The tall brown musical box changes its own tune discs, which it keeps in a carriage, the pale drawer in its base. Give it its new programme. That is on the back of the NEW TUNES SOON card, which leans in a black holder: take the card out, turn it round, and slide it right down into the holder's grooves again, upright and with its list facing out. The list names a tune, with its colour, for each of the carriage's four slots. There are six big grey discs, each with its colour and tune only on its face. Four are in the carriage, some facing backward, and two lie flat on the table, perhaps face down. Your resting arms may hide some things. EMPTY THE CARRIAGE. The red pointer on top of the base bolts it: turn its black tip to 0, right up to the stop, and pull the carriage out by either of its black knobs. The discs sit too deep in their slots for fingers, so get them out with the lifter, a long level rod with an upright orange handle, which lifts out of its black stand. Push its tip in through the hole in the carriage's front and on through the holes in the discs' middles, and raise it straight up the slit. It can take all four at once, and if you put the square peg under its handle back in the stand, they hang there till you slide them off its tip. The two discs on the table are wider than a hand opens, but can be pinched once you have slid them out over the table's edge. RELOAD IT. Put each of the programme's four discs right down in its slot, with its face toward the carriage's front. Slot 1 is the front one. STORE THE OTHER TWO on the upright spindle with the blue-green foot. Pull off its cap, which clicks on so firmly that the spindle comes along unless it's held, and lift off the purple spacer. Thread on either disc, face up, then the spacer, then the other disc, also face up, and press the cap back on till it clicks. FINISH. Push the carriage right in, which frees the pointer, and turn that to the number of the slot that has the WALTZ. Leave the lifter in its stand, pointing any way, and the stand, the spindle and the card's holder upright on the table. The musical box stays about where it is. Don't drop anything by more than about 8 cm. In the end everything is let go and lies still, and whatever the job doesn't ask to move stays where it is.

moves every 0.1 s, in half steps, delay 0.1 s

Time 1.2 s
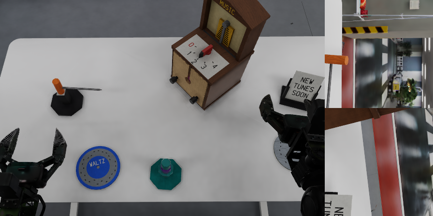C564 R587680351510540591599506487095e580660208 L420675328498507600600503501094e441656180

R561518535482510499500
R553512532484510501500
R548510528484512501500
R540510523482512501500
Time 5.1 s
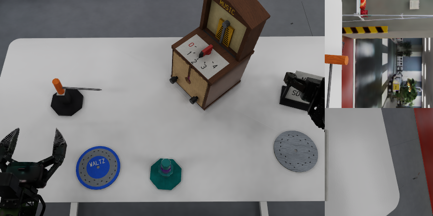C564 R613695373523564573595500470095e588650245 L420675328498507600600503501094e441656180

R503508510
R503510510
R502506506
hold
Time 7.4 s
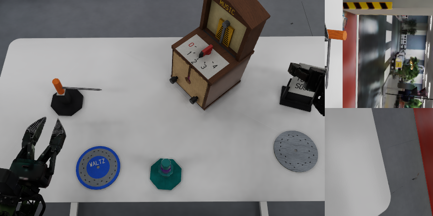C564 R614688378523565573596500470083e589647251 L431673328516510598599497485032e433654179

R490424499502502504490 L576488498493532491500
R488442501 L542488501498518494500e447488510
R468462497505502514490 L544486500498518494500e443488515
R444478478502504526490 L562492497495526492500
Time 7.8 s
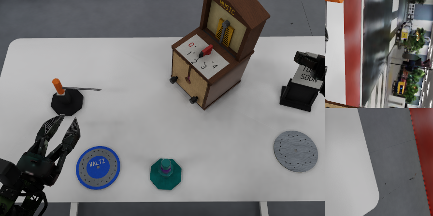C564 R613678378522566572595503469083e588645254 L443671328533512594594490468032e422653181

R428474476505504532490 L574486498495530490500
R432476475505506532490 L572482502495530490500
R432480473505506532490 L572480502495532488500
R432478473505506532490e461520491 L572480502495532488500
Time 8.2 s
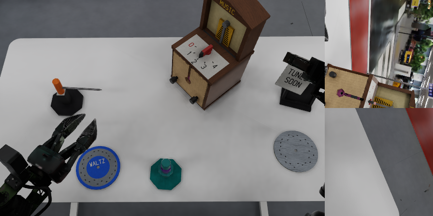C564 R599676372510569572591522466083e579649255 L457669327553513584584481449032e415652187

R434478473505506532490e463518489 L568484501495530490500
R443484470504506530490 L570484500495530490500
R435482471505504532490 L570484502495530490500
R434480471505506532490 L570484502495530488500
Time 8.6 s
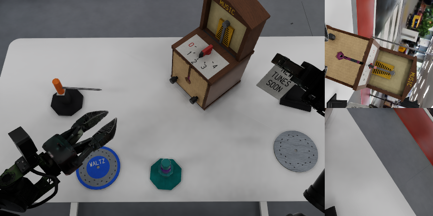C564 R586674366496569572583542464083e570652253 L472666327571511569569473433032e411654197

R436478473505506532490e476518472 L568484501495530488500
R439484471503506532490 L566486501495530490500
R441494467498506530490 L560486501495530490500
R435490467500504530490e499526442 L552488502495530490500
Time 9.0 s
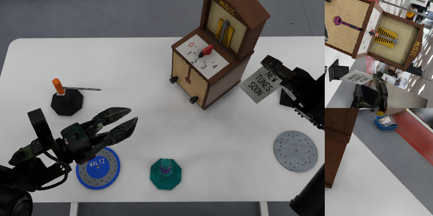C564 R572670361483565574569561461083e563655248 L486663326585507552551465421032e410656210

R433490467502504528490e503526436 L542490503495530490500
R437492465500504526490 L536490503495530488500
R435488463500504528490 L530492504495524490500
R433484467502504530490e501518434 L526494504498518494500
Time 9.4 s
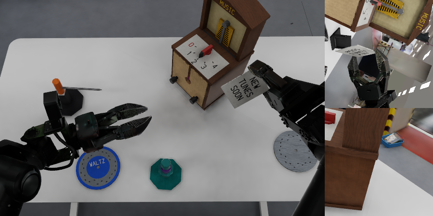C564 R559669355472560575552575459083e562660237 L494661326595501532530459414032e410656222

R433486465502504528490e505516431 L524494502498510498500
R435490465502502528490 L520496502
R439488469502502528490 L518496501
R446486472502504530490e502506444 L518496501
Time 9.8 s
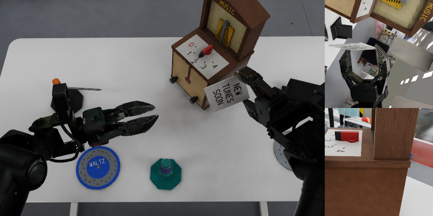C564 R546667349462552576533585459083e561663226 L498660326596500527524457413032e411656228

R454484476502504530490e508504447 L518496501
R460492477502502528490 L518494501
R469490482502502520490 L516494501
R473488484501502510490e514500471 L516494501
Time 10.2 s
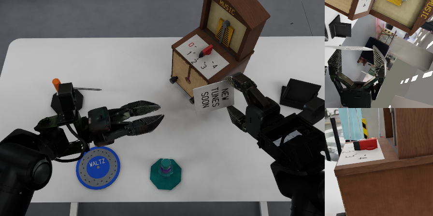C564 R538666345454543578514590458083e561663217 L501660326596500526524457413032e413656228

R475484488e528498474 L510496499
R477488486 L506498500
R481488489
R483486491e529496486
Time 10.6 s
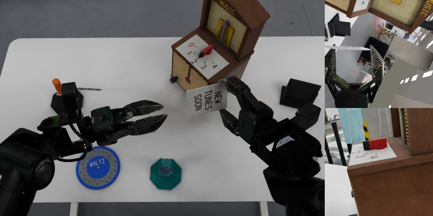C564 R533665343453542578512590458083e564663213 L503659326596500526524457413032e414657229

R483486493e541494485
R481488489
R487488491
R487486493e533494491
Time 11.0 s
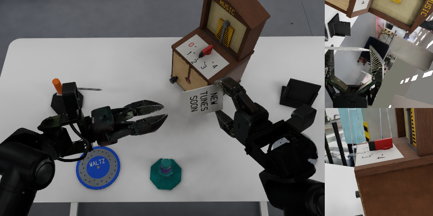C564 R531665342453542578512590458083e568663211 L503659326596500526524457413032e414657229

R487486493e543492491
R485488491
R492490495
R496488498e514496499
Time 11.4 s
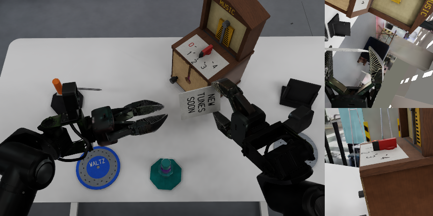C564 R529664341454542578512590458083e573662210 L503659326596500526524457413032e414657229

R498488498e514496499
R496488496
R496488498
R498492500
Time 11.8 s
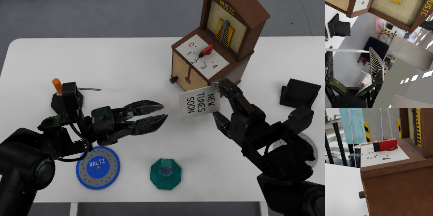C564 R529664341453542578512590458083e575661210 L503659326596500526524457413032e414657229

R500494500
R500496500
hold
hold
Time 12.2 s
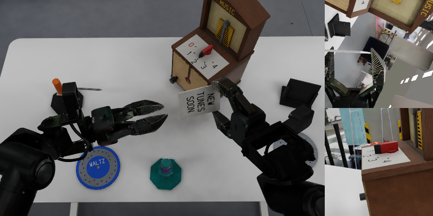C564 R529663341453541578512590459083e575661210 L503659326596500526524457413032e414657229

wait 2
L512502505
L527504512502500500500
L531502512
L527502510
L523500508
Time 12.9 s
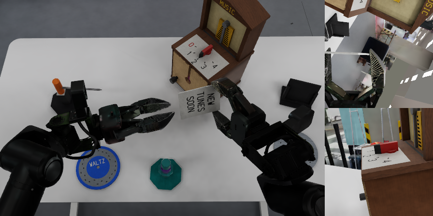C564 R529663341453541578512590459083e575661210 L508660328596500526524458412032e417658231

L520500504
L518500503
L516500505
L514500505
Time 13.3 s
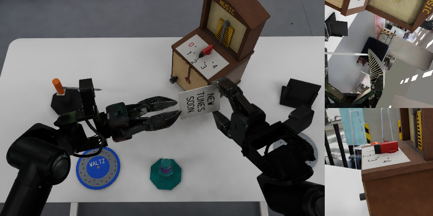C564 R529663341453541578512590459083e575661210 L512660329596500526524458412032e419658233

L514500503
L510500501
L510500501
L510502503
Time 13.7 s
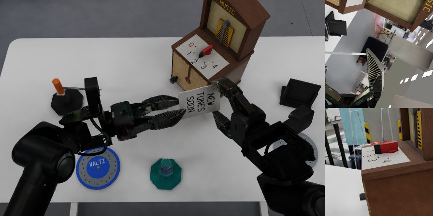C564 R529663341453541578512590459083e575661210 L514660330596500526524458412032e421658234

L508500501
hold
hold
hold
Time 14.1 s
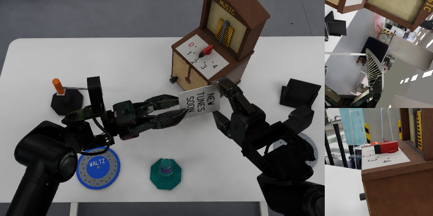C564 R529663341453541578512590459083e575661210 L516660330596500526524458412032e422658234

hold
L500500500500500500468
L500500500500500500468
L500500500500500500476
L500500500500500500494
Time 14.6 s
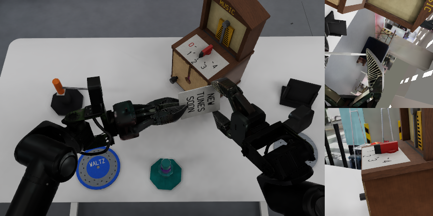C564 R529663341453541578512590459083e575661210 L516660330596500526524458412004e422658234

hold
hold
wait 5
R500500500500500500514
R500500500500500500512
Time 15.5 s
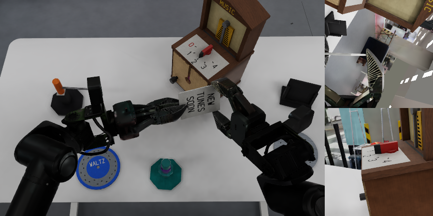C564 R529663341453541578512590459083e575661210 L516660330596500526524458412003e422658234

R500500500500500500510
R500500500500500500506
hold
hold
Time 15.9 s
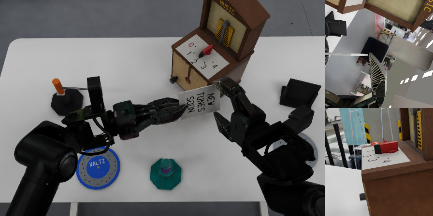C564 R529663341453541578512590459094e575661209 L516660330596500526524458412003e422658234

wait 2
R509492485
R518486472
R524486470e544484472
R520488472e550482474
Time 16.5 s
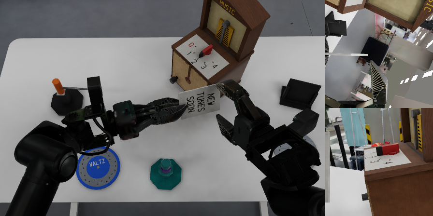C564 R530661337453541578511591459094e577661207 L516660330596500526524458412003e421658234

R514492475 L500500500545500512498
R510494479 L500500500588500523498
R515494485 L505510492599502528498
R513494485e521488486 L503514492597500528498
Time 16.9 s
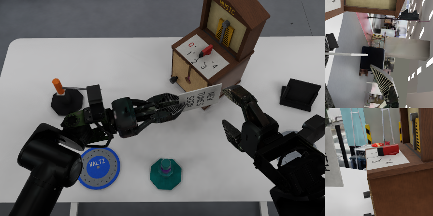C564 R533659333453541578511591459094e583658203 L515658331596499527527501404003e421658234

R511494487e523488486 L502510496599500528498
R509494487 L500506500599500528498
R507496493 L500504502555500516498
R509498493 L498502504557500515498
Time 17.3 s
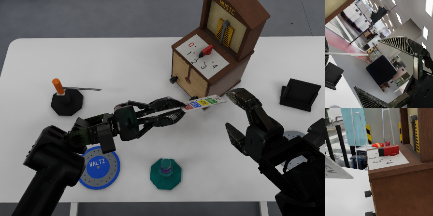C564 R534657330453541578511591459094e586656200 L516660330596500526520566427003e422658237

R509496491 L498500502588500523498
R509494489 L494500506601500528498
R509494487 L493496509600500526498
R507498491 L494492506604500526498e477488510
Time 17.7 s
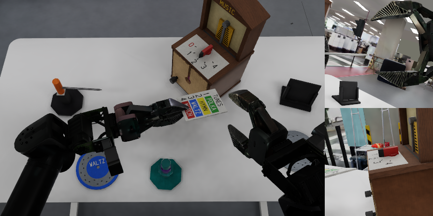C564 R536656329453541578511591459094e586656199 L516661330596501526506597477003e422656243

R506502498 L496490502613500529498e465490493
L498492496621502535498
L501492488625504536498
L505494482627506536498
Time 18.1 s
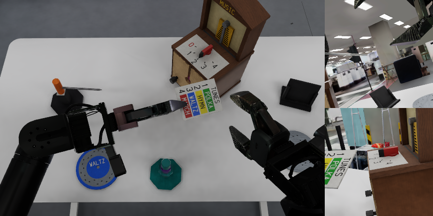C564 R536656328453541578511591459094e587655198 L515661333596500529486589544003e417654242

L508494477621508535498
L510500475568506519498
L509504481514504505498
L502504494
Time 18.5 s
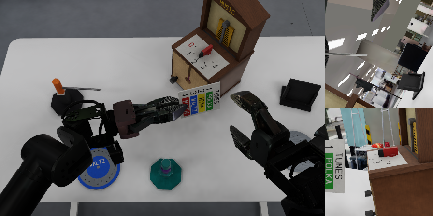C564 R536656328453541578511591459094e587655198 L516659331596500527476542588003e412653238

hold
hold
hold
R493510513
R484520525498500502500
